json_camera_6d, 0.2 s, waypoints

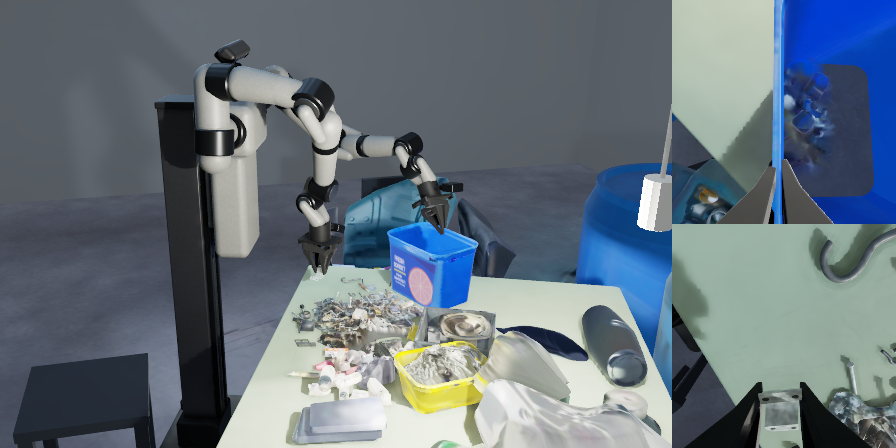R -42 122 1931, 1 94 34, 89 15 -43, 23. L 285 16 1935, 28 94 -20, -81 12 -57, 3. Camera 831, 0 -94 -34
{"right": {"position": [-0.042, 0.122, 1.931], "rotation": [0.460, -0.309, 0.833, 0.888, 0.152, -0.434], "gripper": 0.023}, "left": {"position": [0.285, 0.016, 1.935], "rotation": [0.511, -0.323, -0.797, -0.814, 0.116, -0.569], "gripper": 0.003}}

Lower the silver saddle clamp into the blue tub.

{"right": {"position": [-0.040, 0.112, 1.927], "rotation": [0.454, -0.310, 0.836, 0.891, 0.154, -0.427], "gripper": 0.000}, "left": {"position": [0.285, 0.016, 1.935], "rotation": [0.511, -0.322, -0.797, -0.815, 0.116, -0.568], "gripper": 0.000}}
